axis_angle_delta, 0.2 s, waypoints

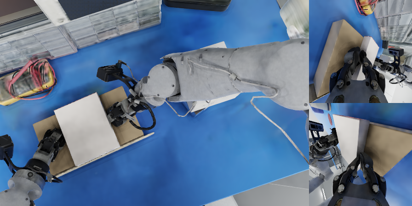R 395 79 69, -5 74 -67, 21 -65 -73, 0. L 400 231 70, 70 -41 -58, 36 -50 79, 0. Camera 230 0 887, 20 -6 -98, -30 -95 0

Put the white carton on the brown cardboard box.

right position: 0.1 -1.0 0.9; rotation: 0.93 0.08 0.36 0.8
left position: -0.2 0.9 0.6; rotation: -0.71 0.05 -0.71 1.2
